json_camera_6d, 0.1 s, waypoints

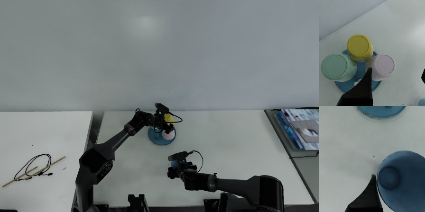R 99 321 835, -12 18 98, 97 -20 15, 73. L 40 103 889, 50 23 83, 71 45 -55, 82. Camera 940, 1 -64 -77
{"right": {"position": [0.099, 0.321, 0.835], "rotation": [-0.227, -0.963, 0.145, 0.967, -0.204, 0.155], "gripper": 0.073}, "left": {"position": [0.040, 0.103, 0.889], "rotation": [0.496, -0.866, -0.065, 0.708, 0.446, -0.548], "gripper": 0.082}}

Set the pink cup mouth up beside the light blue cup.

{"right": {"position": [0.098, 0.323, 0.838], "rotation": [-0.229, -0.964, 0.138, 0.964, -0.204, 0.172], "gripper": 0.054}, "left": {"position": [0.041, 0.109, 0.900], "rotation": [0.583, -0.803, -0.129, 0.667, 0.562, -0.489], "gripper": 0.083}}
